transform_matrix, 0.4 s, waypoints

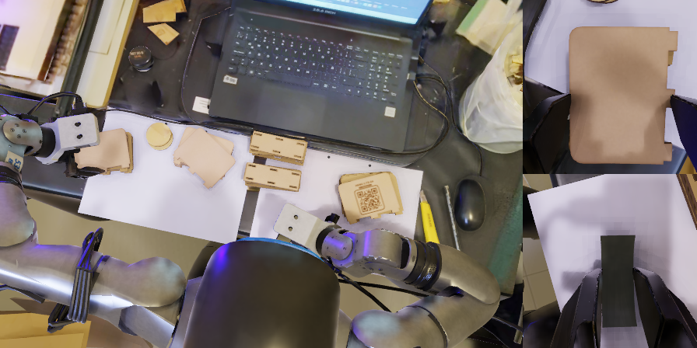R 136 -36 18, 13 47 -87, 97 -25 1, 22. L 196 346 41, 16 -40 -90, -91 -41 2, 71. Camera 103 27 761, 16 3 -99, 21 -98 1
right matrix: 0.211 0.969 0.126 0.136 0.847 -0.246 0.472 -0.036 0.489 0.008 -0.872 0.018; gripper: 0.022
left matrix: 0.380 -0.911 0.157 0.196 -0.819 -0.411 -0.401 0.346 0.430 0.024 -0.902 0.041; gripper: 0.071

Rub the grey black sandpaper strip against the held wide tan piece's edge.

right matrix: 0.216 0.969 0.122 0.134 0.841 -0.248 0.481 -0.035 0.497 -0.001 -0.868 0.013; gripper: 0.007
left matrix: 0.425 -0.893 0.150 0.189 -0.813 -0.449 -0.370 0.359 0.398 0.035 -0.917 0.033; gripper: 0.056
